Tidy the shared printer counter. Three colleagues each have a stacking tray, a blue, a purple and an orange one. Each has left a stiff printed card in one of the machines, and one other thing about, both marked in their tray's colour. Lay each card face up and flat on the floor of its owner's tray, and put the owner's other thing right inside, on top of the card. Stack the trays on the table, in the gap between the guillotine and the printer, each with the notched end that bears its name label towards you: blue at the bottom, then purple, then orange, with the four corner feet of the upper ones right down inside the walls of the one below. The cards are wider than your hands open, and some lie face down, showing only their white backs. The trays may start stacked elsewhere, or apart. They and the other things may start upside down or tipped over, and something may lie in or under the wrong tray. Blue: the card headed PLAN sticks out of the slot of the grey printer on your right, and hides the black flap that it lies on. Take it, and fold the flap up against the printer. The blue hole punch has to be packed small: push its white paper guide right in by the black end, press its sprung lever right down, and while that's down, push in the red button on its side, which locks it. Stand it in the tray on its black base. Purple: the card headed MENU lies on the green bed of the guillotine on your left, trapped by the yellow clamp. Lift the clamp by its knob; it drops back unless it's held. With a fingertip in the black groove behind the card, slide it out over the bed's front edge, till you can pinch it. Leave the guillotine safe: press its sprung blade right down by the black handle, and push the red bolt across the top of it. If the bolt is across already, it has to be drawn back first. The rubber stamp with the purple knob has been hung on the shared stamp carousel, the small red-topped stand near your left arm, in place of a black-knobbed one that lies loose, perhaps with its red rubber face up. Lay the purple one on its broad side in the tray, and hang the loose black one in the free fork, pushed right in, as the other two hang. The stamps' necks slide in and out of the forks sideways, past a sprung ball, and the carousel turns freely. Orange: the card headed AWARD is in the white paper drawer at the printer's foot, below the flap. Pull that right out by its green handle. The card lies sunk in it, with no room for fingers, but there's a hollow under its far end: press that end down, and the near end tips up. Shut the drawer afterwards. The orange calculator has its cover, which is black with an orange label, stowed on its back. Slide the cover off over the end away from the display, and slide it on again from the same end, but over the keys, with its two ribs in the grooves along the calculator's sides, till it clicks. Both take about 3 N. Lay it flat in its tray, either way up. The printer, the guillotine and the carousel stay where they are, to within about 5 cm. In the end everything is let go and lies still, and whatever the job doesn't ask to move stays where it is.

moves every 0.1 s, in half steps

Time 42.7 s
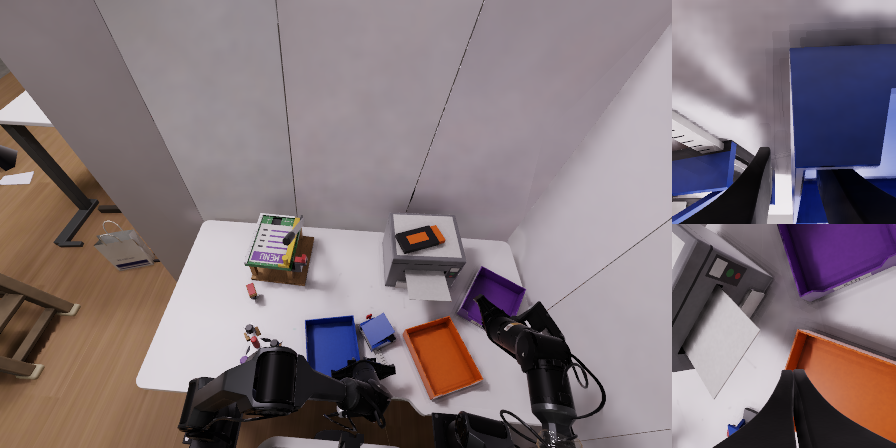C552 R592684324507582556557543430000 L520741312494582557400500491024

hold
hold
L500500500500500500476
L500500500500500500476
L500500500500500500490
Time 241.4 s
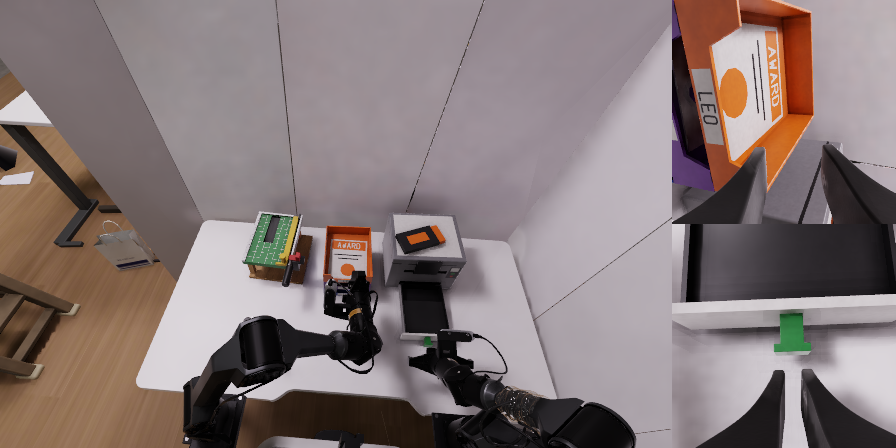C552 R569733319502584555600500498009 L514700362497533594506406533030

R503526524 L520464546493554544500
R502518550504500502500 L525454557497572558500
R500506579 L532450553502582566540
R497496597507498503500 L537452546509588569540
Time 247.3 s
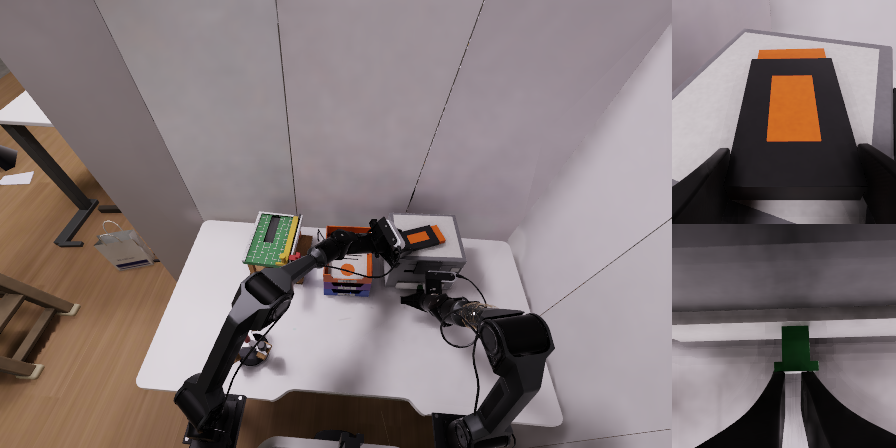C552 R570737364501582557600499499009 L559694387589536529531501405067

R499482475 L490474494495498499490
R500468449 L478448490492498498490
R489446446513484495540 L450432471458490488490
R474446445519468489540 L427418455430484476490
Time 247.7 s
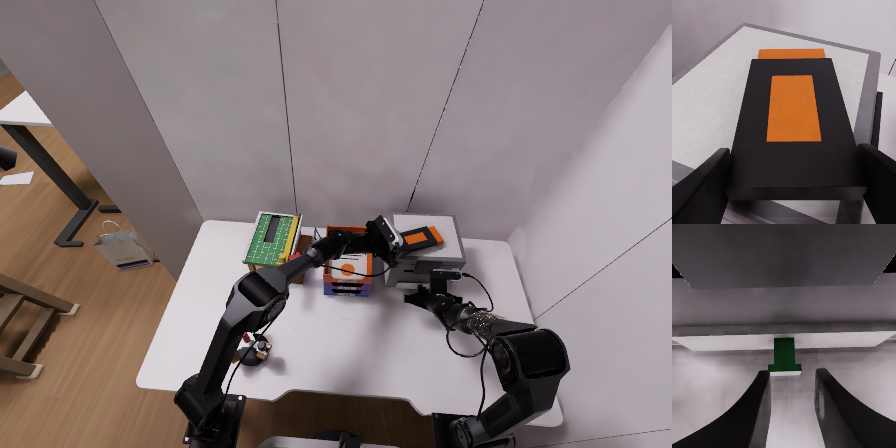C552 R571727363502576566600496501034 L555690383588538527535487407067

R457448456525450483540 L412410443402478465490
R450444467529442478540 L405412438392476460490
R448440475534436475527 L404416434387474458490
R446438476537434473510 L405418431384474458490
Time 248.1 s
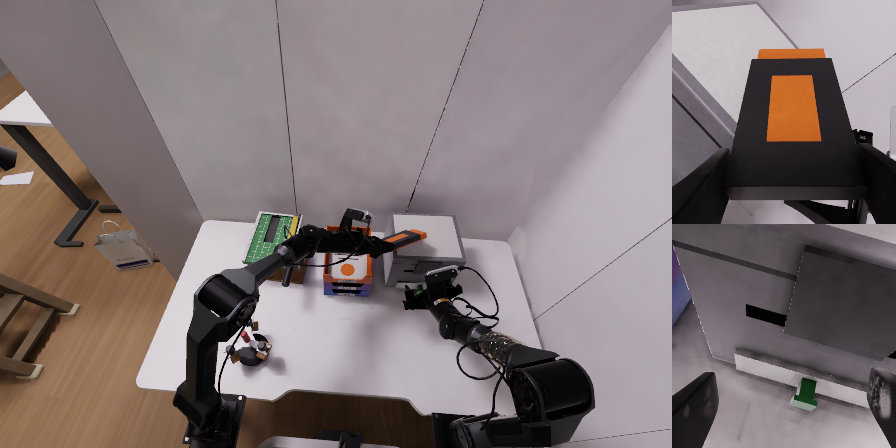C552 R563712362488557581594480529083 L538680376591536521541432440067

R447438478538432470500 L407418430384474458490
R450438479538432470500 L407418430384476458490
R450432479542428468500 L410418430386476456490
R447430481545426466500 L410420430387476458490
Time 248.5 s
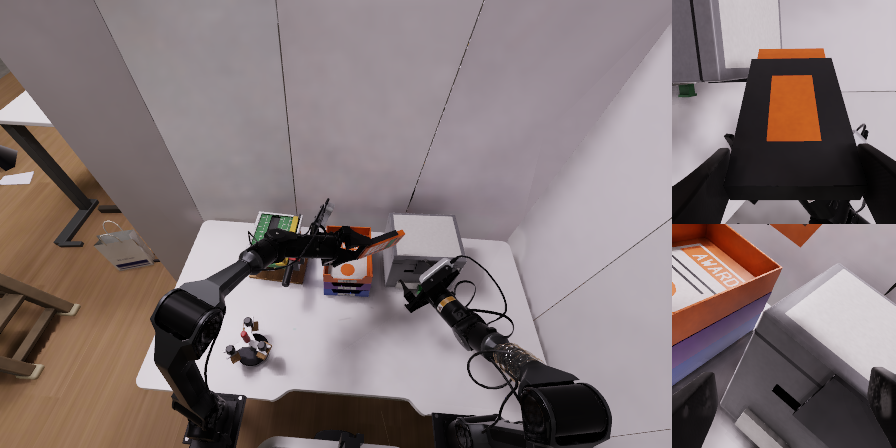C552 R555696362462536585571452551084 L522671366594529517528404504067

R444420484548422464500 L426430442406480463490
R442414488553420464500 L441440451424486471490
R443414487553422464500 L465458469457492479490
R444420489551424465500 L484470481481498488490
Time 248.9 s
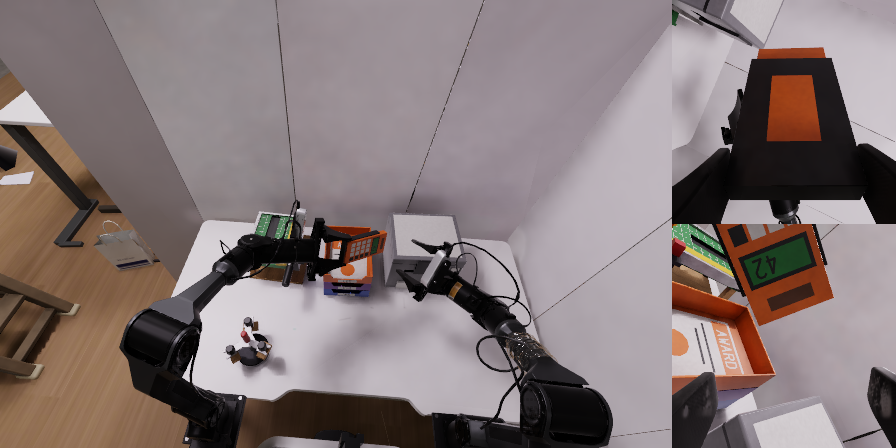C552 R546675362430516570533421551084 L512665361596523518513411544067

R458448492538440470500 L497478488496502493490
R470472497525454476500 L499480491499504494490
R486502499508476486500 L500480493501504495490
R498522501498492492500 L500480493501504495490
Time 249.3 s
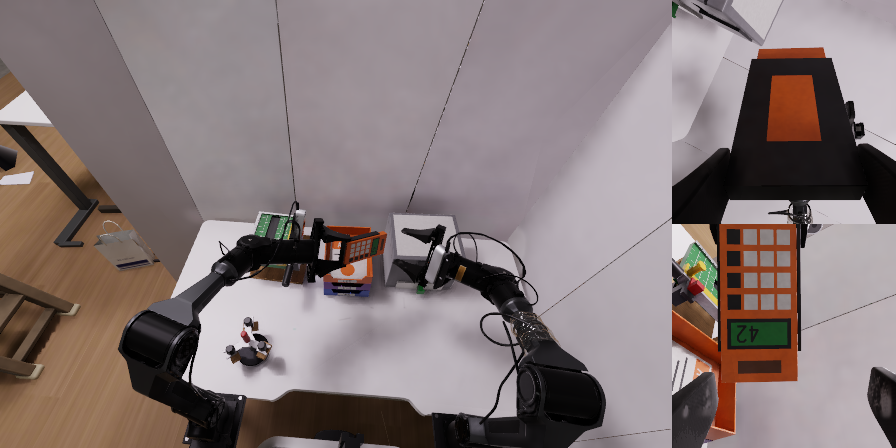C552 R541665360415513551510409540084 L512665360596522517512412546067

R505532504492502498500 L500482493502504496490
R507534508490506499500 L501486497
R508534509488508500500 L500490500
R508534509488508500500 L501494502
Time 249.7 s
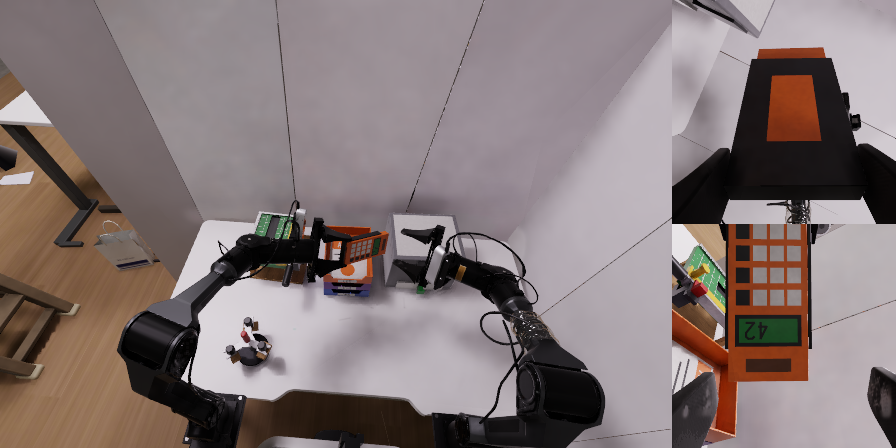C552 R541666360415513550509409540084 L512663359597521516512411545067

R507532508490508499500
R506524506493506500500
R505512504
R502502503
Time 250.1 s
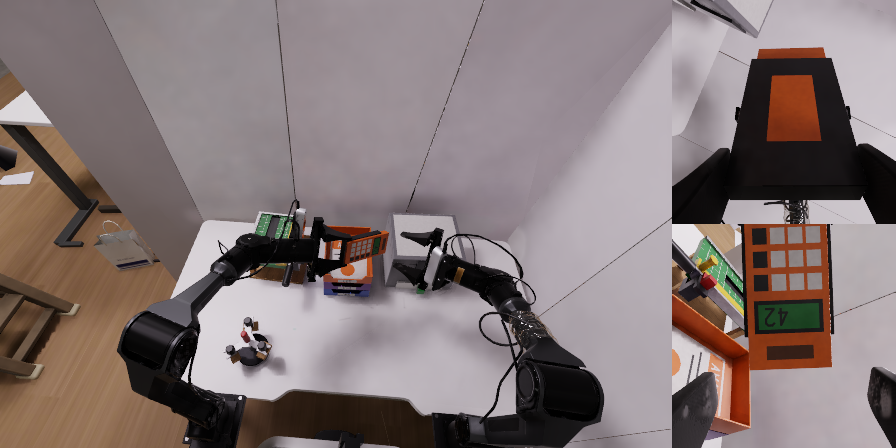C552 R541670361416516552510410543084 L512663359597521516512411545067

hold
hold
hold
hold
R482504513
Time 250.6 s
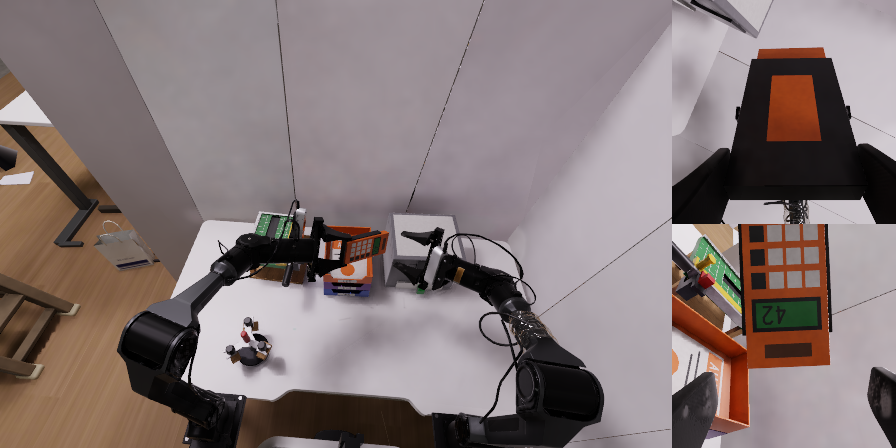C552 R541670361416516552510410543084 L512663359597521516512411545067

R467510527500498500500
R458510535
R454504537503496498500
R459500529
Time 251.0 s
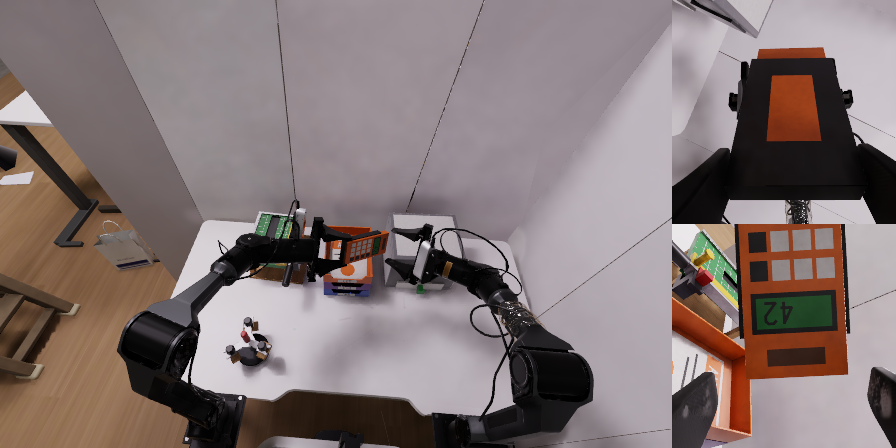C552 R537673366416517552510411545084 L512663359597521516512411545067

R465496523
R475494513
R485492506
R491490501
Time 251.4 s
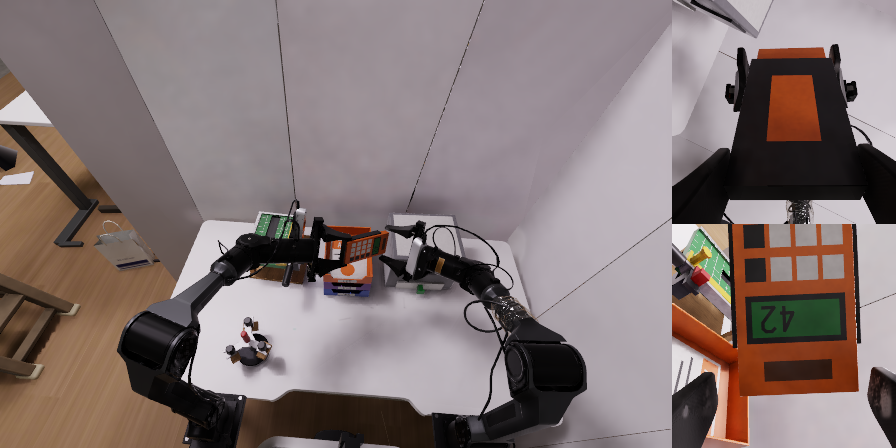C552 R533674369416517552509411544084 L512663359597521516512411545067

R493490500
R493490500
R493490500
R495492499
R496494500
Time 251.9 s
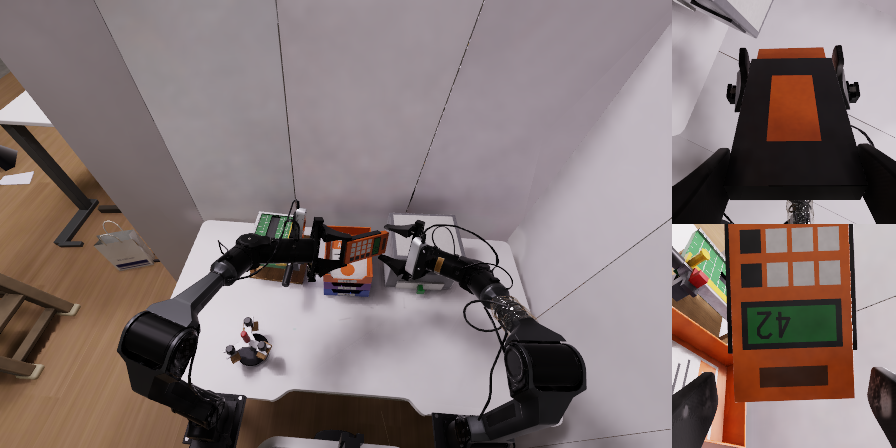C552 R532673369416517551509410544084 L512663359597521516512411545067

R497496499
hold
hold
hold
R499498498500500500488
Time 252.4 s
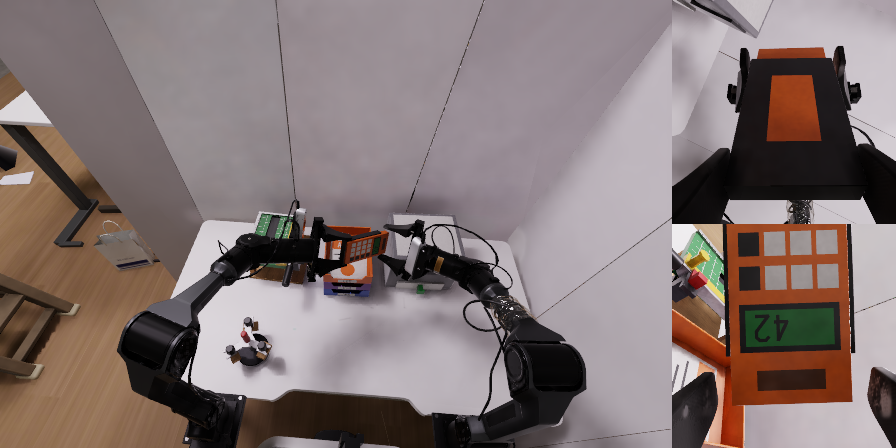C552 R532673369416516551509410543081 L512663359597521516512411545067

R496498498500500500488
R496498498500500500460
R499498498500500500460
R501496497500500500460
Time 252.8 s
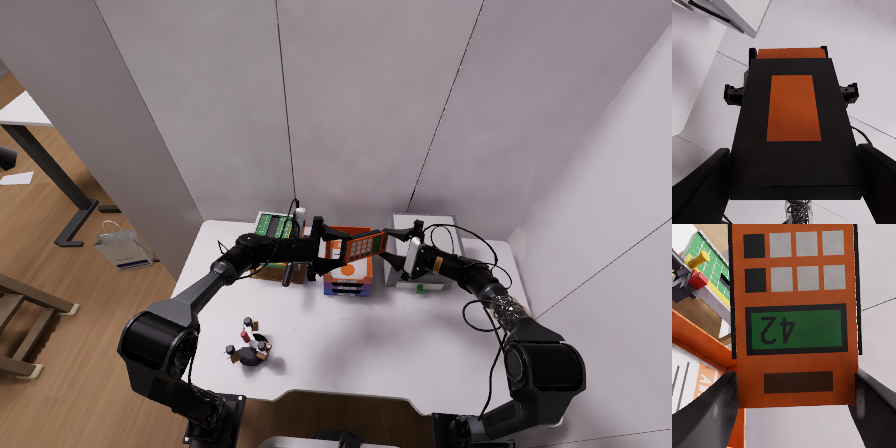C552 R532673369416517551509410543060 L512662359597520516511411545067

R501498497500500500460
R501498497500500500460
R502498499 L496502498
R503498501 L495502499
R505500501 L492500495
R509502504 L490498492
R513502506 L483496487
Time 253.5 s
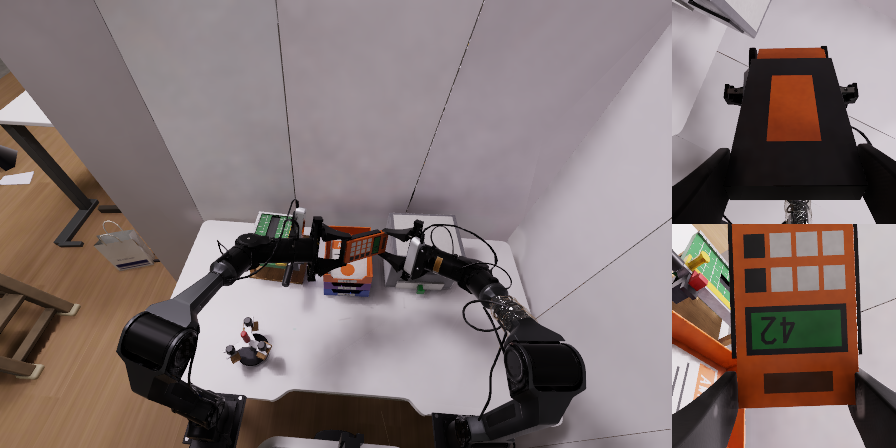C552 R531673369416516551509410543060 L512662359597520516511411545067

R517506509 L476494484
R524510513 L469494483
R533516520 L465494481
R530516519 L467496480
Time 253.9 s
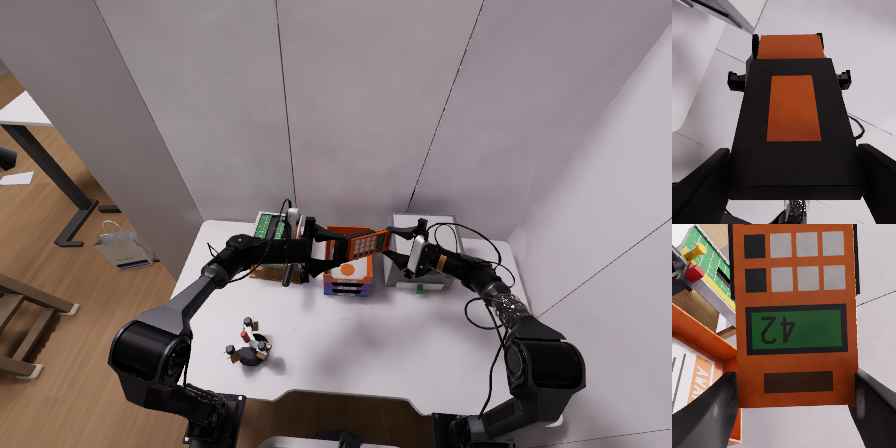C552 R534673370416516552509410543060 L508660357597520517510411545067

R525516515 L469498479
R524516513 L468496477
R524516513 L470496476
R523514512 L471496478
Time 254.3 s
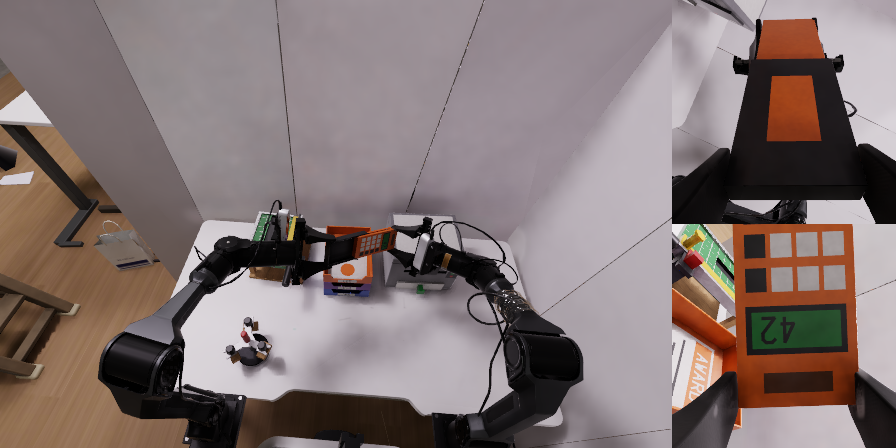C552 R539675373416516552510410543060 L502658354597520517510411544067

R522514510 L473498479
R519512508 L477500481
R516510507 L480500482
R512508504 L485502486
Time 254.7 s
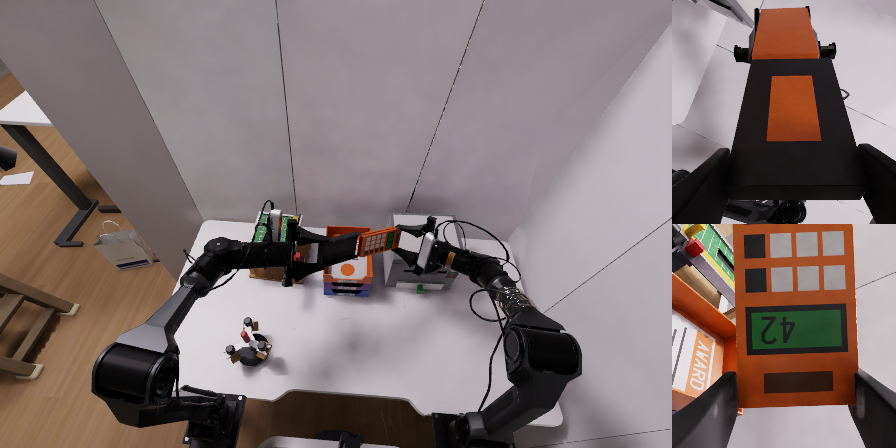C552 R541676375416517552509410544060 L499656353597519517510411544067

R508506502 L489506486
R503504501 L491514489506506510490
R498504497497496502490 L492516491515510517490
R493510492495496503490 L490518492537520531490
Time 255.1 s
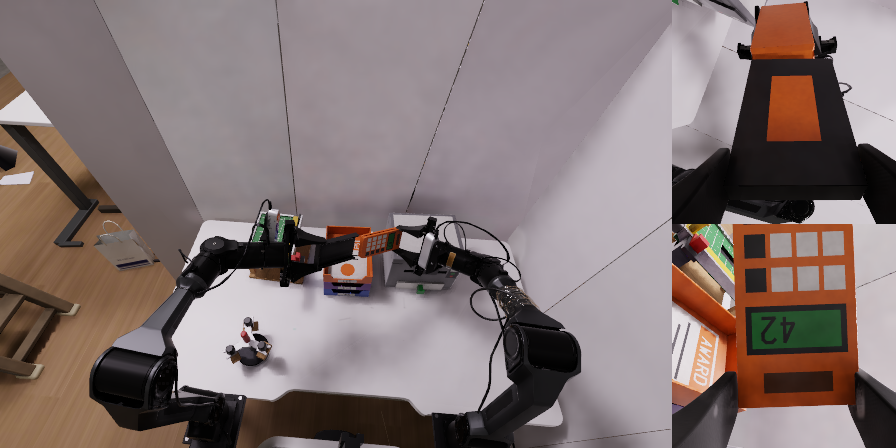C552 R542678375416518552508411544060 L497655351596522516515409538067

R488516491490496503490 L490516494555528542490
R484524489486498504490 L485520495573536552490
R482532485481498504490 L483528499581542559490
R476538484480498502490 L481534500587546564490
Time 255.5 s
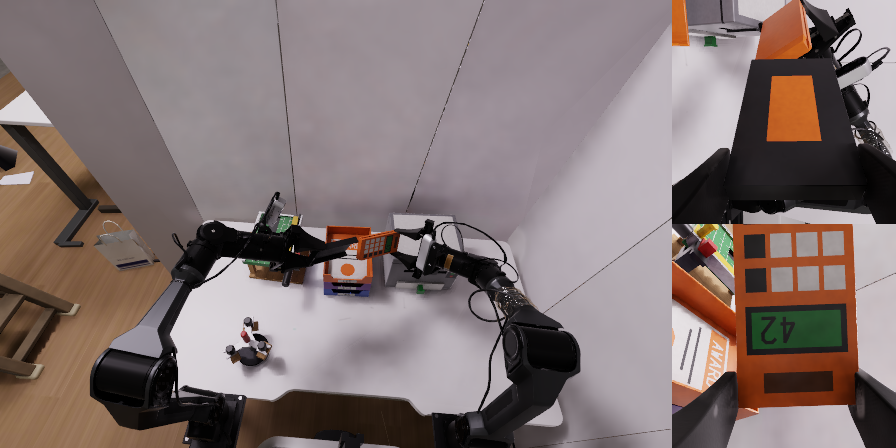C552 R541680374416520551508412548060 L495654351591539512539408500067

R475538482480500502490 L483534499592550568490
R475540482479500503490 L483534499594552567490
R475538482479500503490 L479534501597554565490
R476534484479500503490 L478530502599556564490
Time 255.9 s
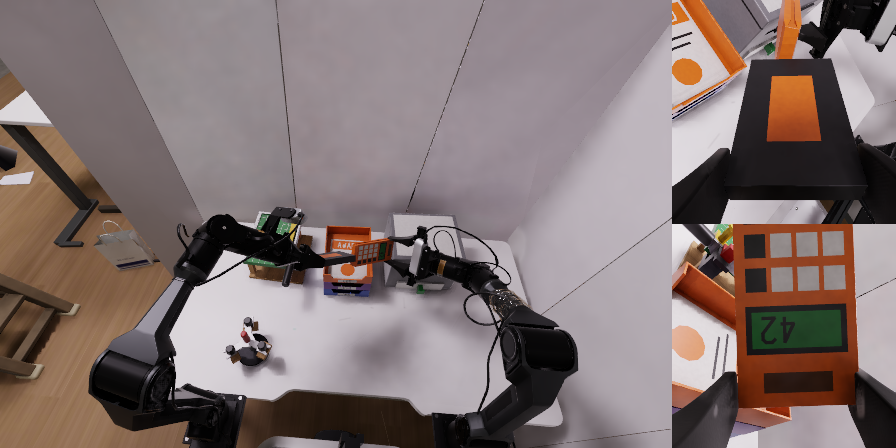C552 R537685371416525549508417556060 L494658348576563513558441444067

R476536484479500503490 L478524506602556562490
R476536484479500503490 L478522511605556559490
R476538484479500503490 L478522511604558557490
R478536483481500504490 L478526511597556554490
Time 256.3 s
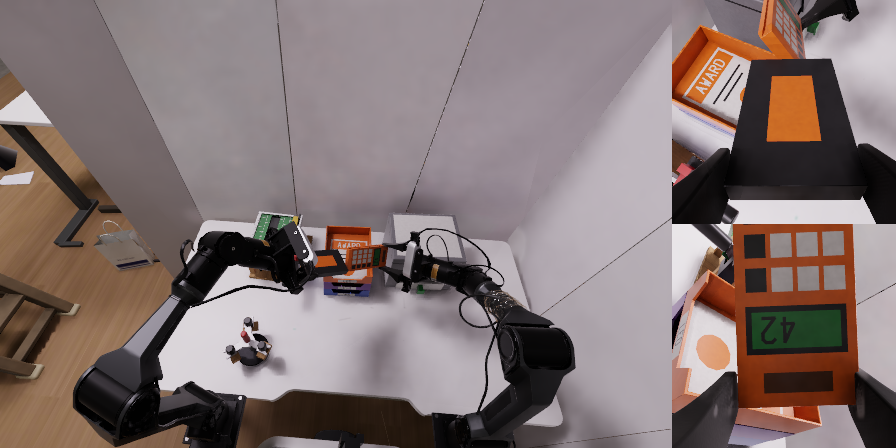C552 R534691368417530546508423564060 L491661346560573531537510407067

R479534485481500504490 L480526510592554550490
R480530486483502503490 L483522510584548543490
R481526488484502505490 L486518511574542538490
R485520490487502505490 L488514512559534528490
